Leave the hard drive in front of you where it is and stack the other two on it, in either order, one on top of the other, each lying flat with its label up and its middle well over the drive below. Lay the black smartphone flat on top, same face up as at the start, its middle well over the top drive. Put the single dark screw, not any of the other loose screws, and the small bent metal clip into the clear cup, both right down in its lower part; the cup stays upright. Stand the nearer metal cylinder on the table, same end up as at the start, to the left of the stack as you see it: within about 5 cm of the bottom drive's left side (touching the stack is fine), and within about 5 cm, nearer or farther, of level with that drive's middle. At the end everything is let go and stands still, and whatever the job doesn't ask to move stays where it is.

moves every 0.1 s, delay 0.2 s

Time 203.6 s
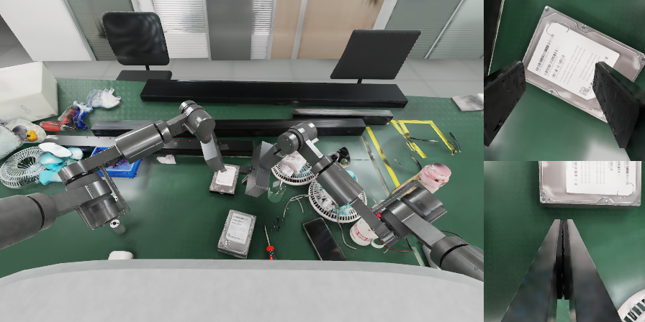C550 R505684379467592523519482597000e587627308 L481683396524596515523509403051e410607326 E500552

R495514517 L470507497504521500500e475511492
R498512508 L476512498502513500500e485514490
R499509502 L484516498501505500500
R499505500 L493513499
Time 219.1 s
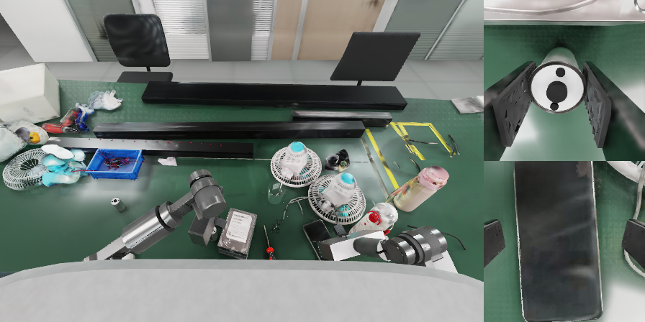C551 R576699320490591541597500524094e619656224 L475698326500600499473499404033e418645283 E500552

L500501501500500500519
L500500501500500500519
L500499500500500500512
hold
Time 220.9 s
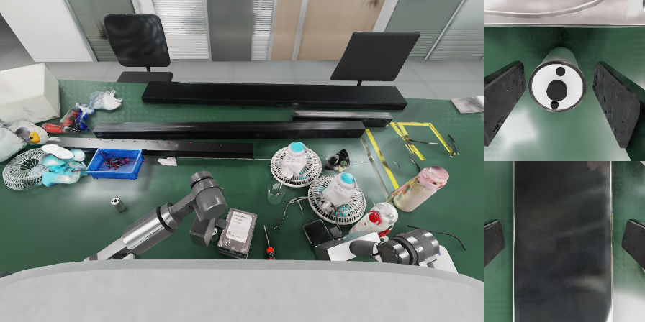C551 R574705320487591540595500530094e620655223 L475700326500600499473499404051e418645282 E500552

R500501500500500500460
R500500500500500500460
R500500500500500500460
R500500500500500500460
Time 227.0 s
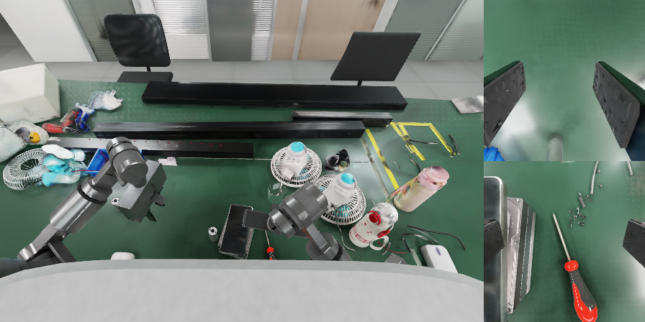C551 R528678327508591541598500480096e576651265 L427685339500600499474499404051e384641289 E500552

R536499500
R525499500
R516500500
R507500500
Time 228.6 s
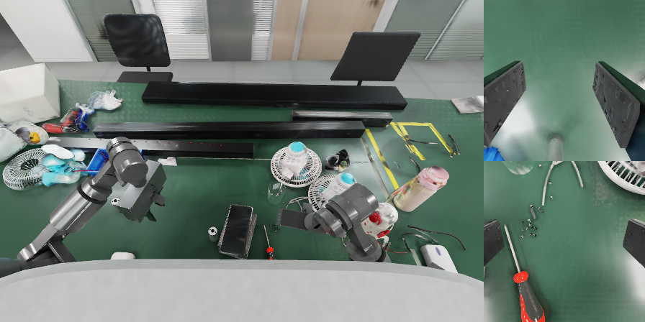C551 R548677327509591541598500480096e593653264 L427685339500600499474499404051e384641289 E500552

hold
hold
hold
hold
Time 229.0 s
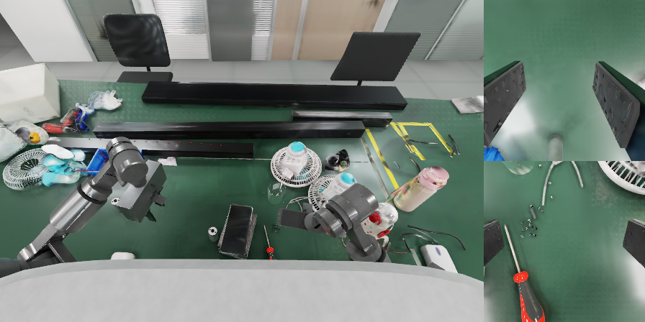C551 R548677327509591541598500480096e593653264 L427685339500600499474499404051e384641289 E500552

done
